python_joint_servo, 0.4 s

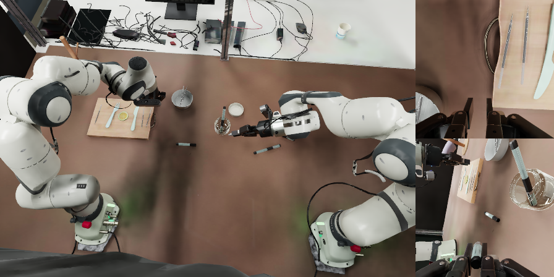R joints 26 11 11 -139 106 132 -72, 363 -71 166, -2 89 -45, 23 -43 -87, 14. L joints 8 19 -27 -128 26 152 138, 552 350 94, 15 2 -99, -7 100 1, 21. Camera -146 23 1168, 43 3 -90, 8 -100 1
right.servo_j([0.455, 0.192, 0.192, -2.427, 1.857, 2.310, -1.258])
right.gripper.move(0.014)
left.servo_j([0.133, 0.331, -0.463, -2.238, 0.449, 2.650, 2.406])
left.gripper.move(0.021)

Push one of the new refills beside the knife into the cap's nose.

right.gripper.move(0.000)
left.servo_j([0.246, 0.260, -0.513, -2.343, 0.324, 2.637, 2.553])
left.gripper.move(0.020)
